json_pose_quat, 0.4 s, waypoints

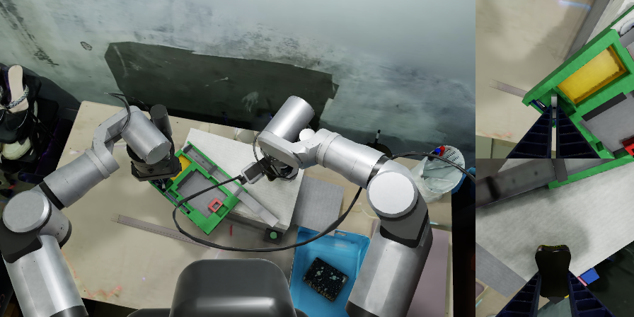R 451 -154 181, 0 0 -100, 85 52 0, 33. L 428 158 156, 0 -1 -100, 13 -99 1, 7. Camera 76 -23 1221, 36 -2 -93, -2 -100 2
{"right": {"position": [0.451, -0.154, 0.181], "rotation": [0.003, 0.488, 0.873, 0.000], "gripper": 0.033}, "left": {"position": [0.428, 0.158, 0.156], "rotation": [0.004, 0.998, 0.064, -0.002], "gripper": 0.007}}

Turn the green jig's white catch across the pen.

{"right": {"rotation": [0.003, 0.485, 0.875, -0.001], "gripper": 0.000}, "left": {"position": [0.427, 0.158, 0.153], "rotation": [0.001, 0.940, -0.341, -0.002], "gripper": 0.003}}
